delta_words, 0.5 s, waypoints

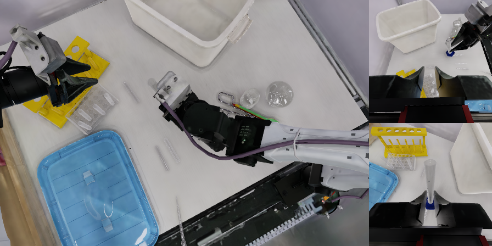R -34 632 192, -66 40 63, 65 -10 75, 19. L -200 531 218, 80 36 49, 51 4 -86, 33. Camera 757, 1 98 21, 100 -1 0

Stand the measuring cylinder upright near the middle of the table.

R left 44 up 11 away 64 tipaway 14 cw 8 tipleft 22 close 19 L right 8 down 13 near 3 tipnear 2 cw 2 tipright 2 open 1
